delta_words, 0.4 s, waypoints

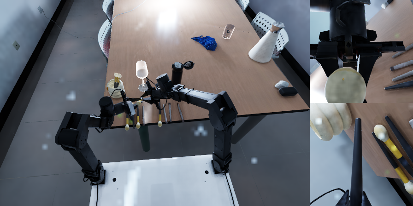R -83 745 554, -80 56 20, 37 73 -58, 12. L -94 722 517, 90 3 43, 26 76 -60, 13. Camera 881, -1 82 57, 100 2 0

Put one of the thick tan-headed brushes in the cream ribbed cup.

R up 1 tipaway 0 open 15 L right 0 tipaway 0 close 13
